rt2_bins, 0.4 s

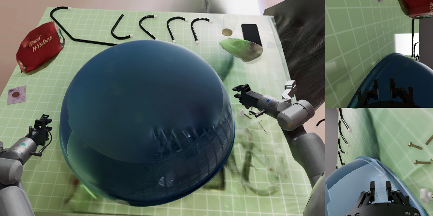R 651 -46 74, 72 43 -54, -41 -37 -84, 22. L 472 601 71, 84 0 -54, 54 -11 83, 23. Camera 17 187 858, 57 4 -82, 6 -100 0

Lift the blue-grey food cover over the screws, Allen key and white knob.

0 128 132 128 128 128 128 174 130 125 128 128 128 128 177
